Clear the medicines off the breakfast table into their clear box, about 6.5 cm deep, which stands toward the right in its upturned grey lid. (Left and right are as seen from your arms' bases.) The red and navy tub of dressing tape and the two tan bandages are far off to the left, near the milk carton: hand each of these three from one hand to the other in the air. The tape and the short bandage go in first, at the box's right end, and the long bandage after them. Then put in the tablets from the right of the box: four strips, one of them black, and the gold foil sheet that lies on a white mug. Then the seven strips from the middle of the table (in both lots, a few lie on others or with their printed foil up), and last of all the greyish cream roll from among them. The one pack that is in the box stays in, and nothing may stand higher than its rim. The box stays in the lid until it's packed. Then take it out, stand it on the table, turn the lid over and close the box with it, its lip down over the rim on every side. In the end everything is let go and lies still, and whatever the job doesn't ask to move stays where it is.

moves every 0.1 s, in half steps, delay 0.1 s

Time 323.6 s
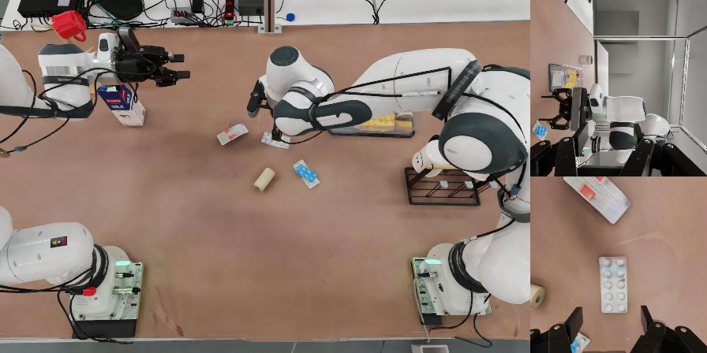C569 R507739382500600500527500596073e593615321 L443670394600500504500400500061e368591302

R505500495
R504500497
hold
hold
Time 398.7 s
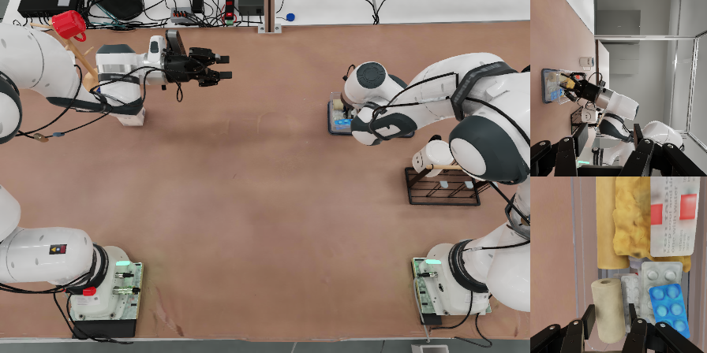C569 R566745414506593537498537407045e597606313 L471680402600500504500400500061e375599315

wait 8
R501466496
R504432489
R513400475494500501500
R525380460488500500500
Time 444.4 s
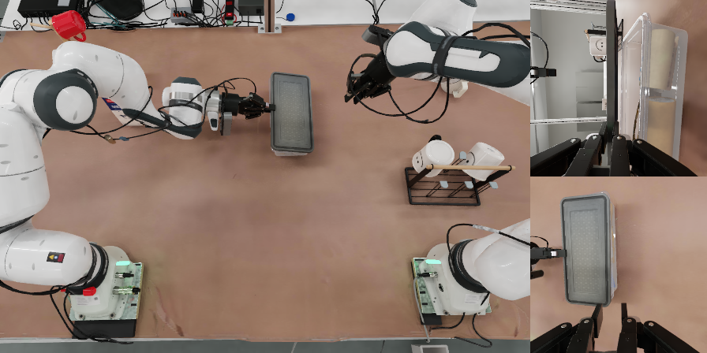C569 R557695384463593499593537503026e628585285 L502731400598519501481598499010e387629339

L509526516504494499490
L507522515504494499490
L505520515504494499490
L503518514504494499490
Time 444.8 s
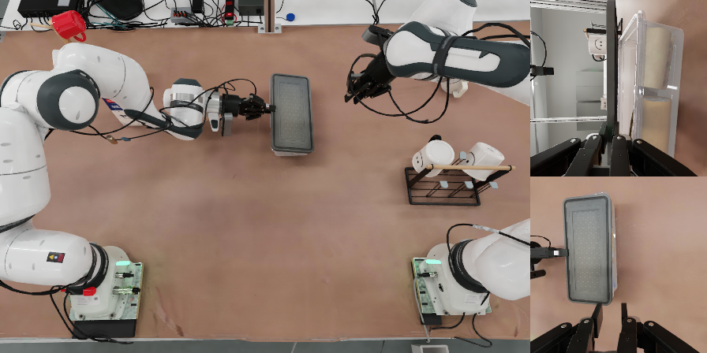C569 R557695384463593499593537503026e628585285 L502733401598518502482598498010e387631340

L501516514504494497491
L497516513504494497491
L494516511503494495491
L494516511503494495491
L495516513504494497491
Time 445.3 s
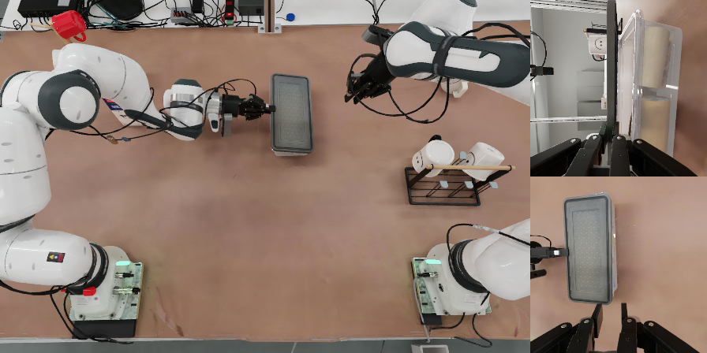C569 R557695384463593499593537503026e628585285 L502733401598518502482598498010e387631340

L497514513504494497491
L498514513504494499491
L498512513504494499491
L498512513504494499491
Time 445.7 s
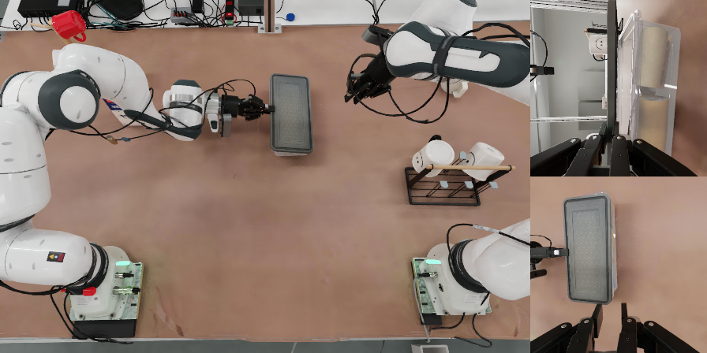C569 R557695384463593499593537503026e628585285 L501734401599517502483599498010e386632340

L500512510
L504508507
L505504505
L505502503
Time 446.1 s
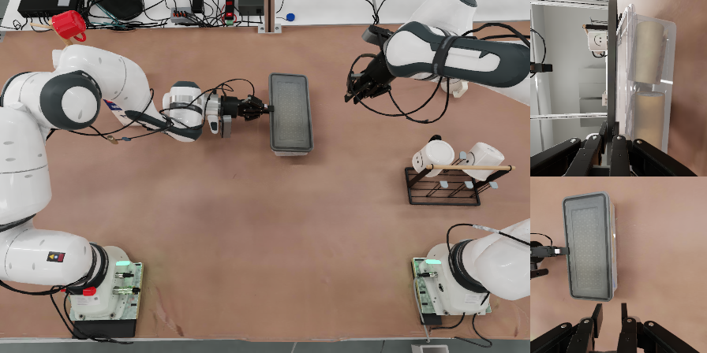C569 R557695384463593499593537503026e628585285 L500735402599516504484599499010e386633341

L504500501
hold
hold
hold
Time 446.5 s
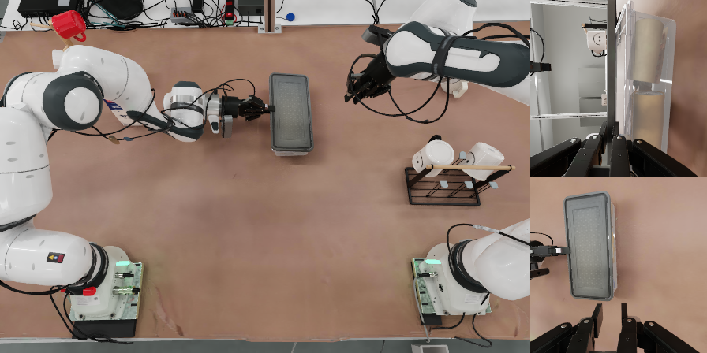C569 R557695384463593499593537503026e628585285 L501735403599516505484599499010e387633341

hold
hold
L500494498500502500514
L500490498500502500511
L498490498500502500511
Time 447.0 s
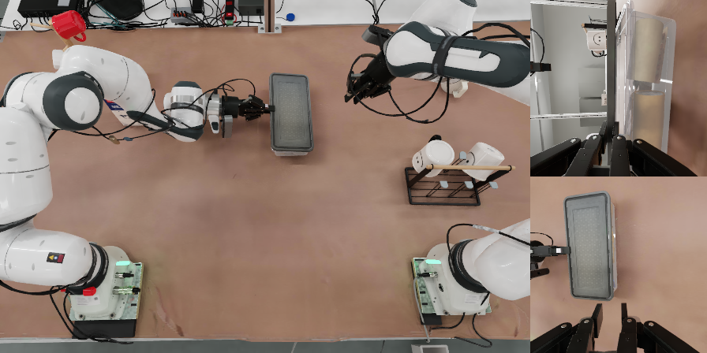C569 R557695384463593499593537503026e628585285 L501735403599516505484599500014e387633341

L493492497
L485498495
L478498494
L472496493
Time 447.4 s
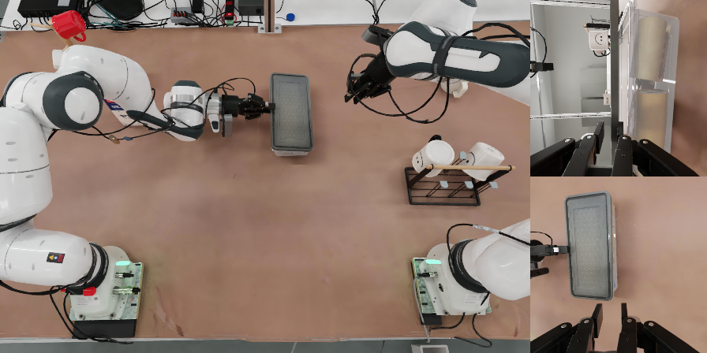C569 R557695384463593499593537503026e628585285 L501735403599515505485599500021e387633341

L465494491
L459488488
L452486483
L441478480
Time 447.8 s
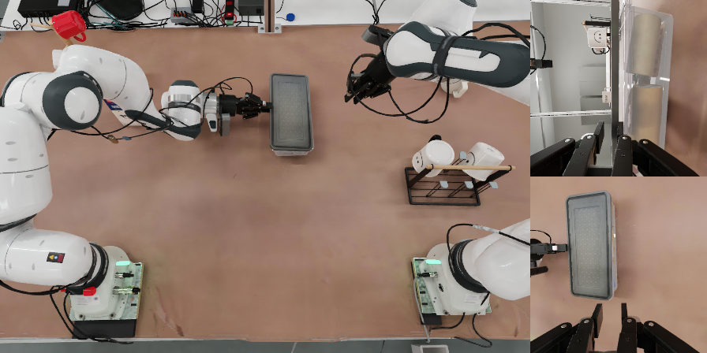C569 R557695384463593499593537503026e628585285 L498735405599516506484599500021e386633341

L436470474
L439468470501506504500
L432456467501506504500
L427448464501506504500
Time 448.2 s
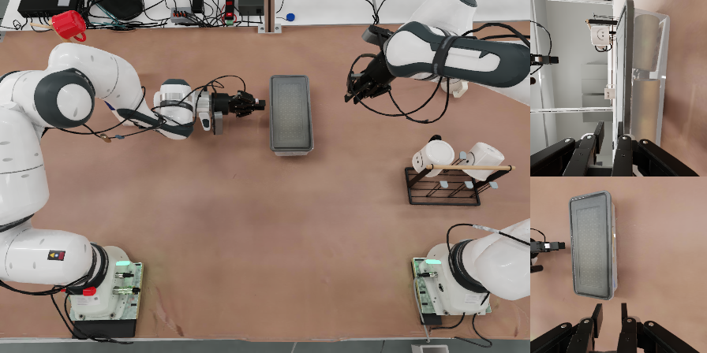C569 R557695384463593499593537503026e628585285 L492733406599514507486599499021e383631341

L441456463501508504500
L455468462499508506500
L472480463499508506500
L482488463497508505500
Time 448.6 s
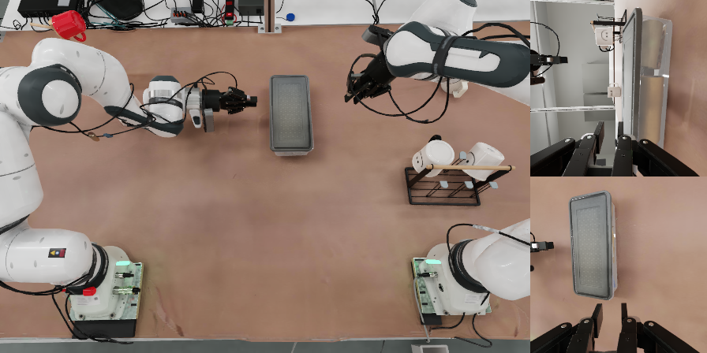C569 R557695384463593499593537503026e628585285 L486729406599514508486599500021e380626339

L486492464497508505500
L487492468497508505500
L487490474497506505500
L489488484
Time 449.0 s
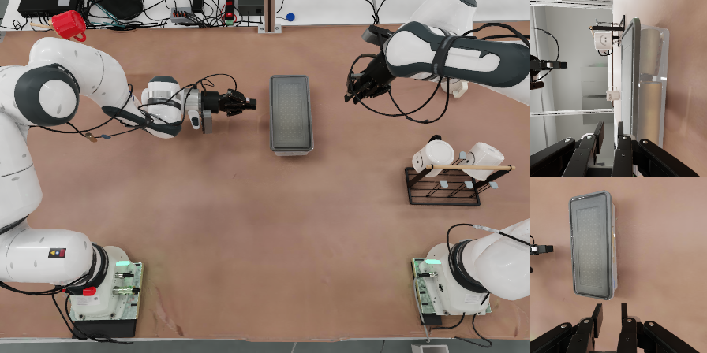C569 R557695384463593499593537503026e628585285 L485729404599515506485599500021e379625338

L492490491
L495496497
hold
L504504501
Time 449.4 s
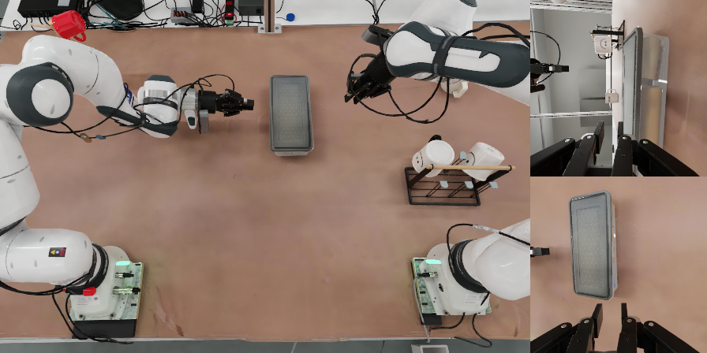C569 R557695384463593499593537503026e628585285 L483727401598517504483599500021e379622336

L505504503
L505504505
L505504505
L514512477501500504480
L524522450500500510480
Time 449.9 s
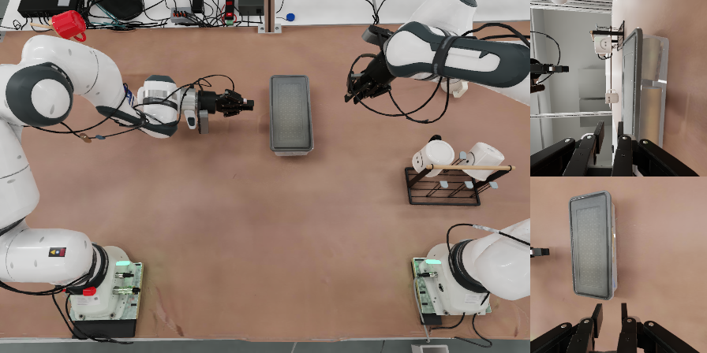C569 R557695384463593499593537504026e628585285 L483727401598517504483599499021e379621336

L526526446500500512480
L528530435501498516495
L529528431504496520500
L521520443504494518500
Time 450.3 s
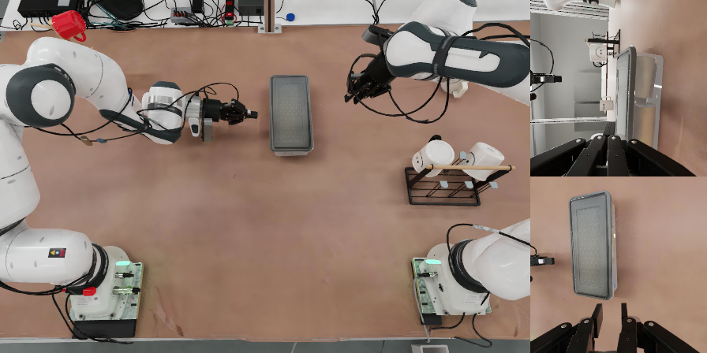C569 R557695384463593499593537504026e628585285 L487730394598520501480598497001e380621336

L521518434504494520500
L521518434506494521500
L517516441506496519500
L517516445506496517500
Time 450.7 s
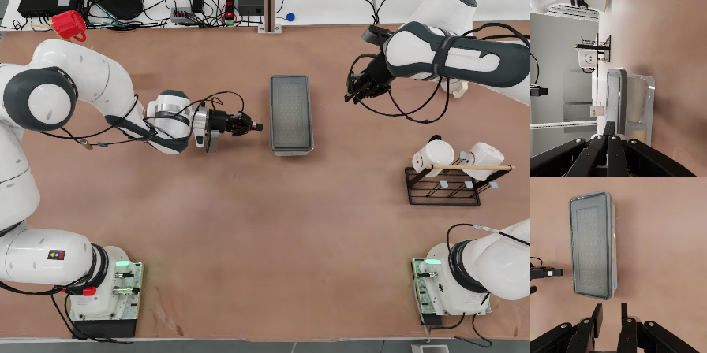C569 R557695384463593499593537504026e628585285 L491734384596527501473596496001e383618333

L515514456505496515500
L513514465507494513500
L512512471507496513500
L508508478506496511500
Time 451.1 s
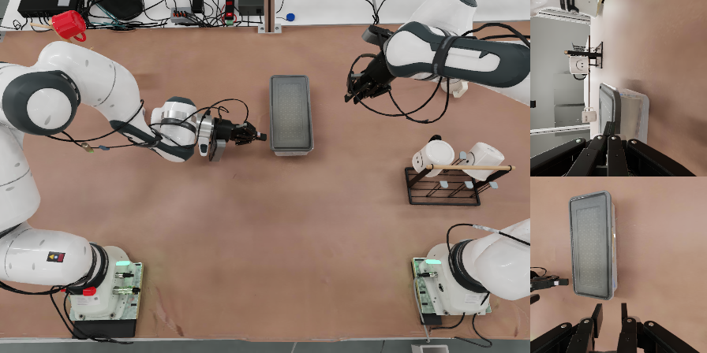C569 R557695384463593499593537504026e628585285 L495737375594534501466594497001e387616331

L510506490506496509500
L512504498506494507500
L515504503505494505500
L513502505507494505500
